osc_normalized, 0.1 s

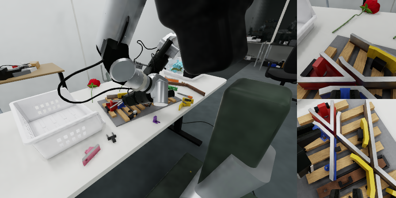R 278 -15 127, 33 51 -80, 84 -54 1, 17. L 281 121 75, 88 21 -42, 23 -97 0, 12. Camera -295 509 447, 62 -62 -48, -70 -71 0

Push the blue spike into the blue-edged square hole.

[0.000, 0.000, 0.000, 0.000, 0.000, 0.000, 0.64, -0.001, 0.004, -0.015, 0.000, 0.002, 0.004, 1.00]
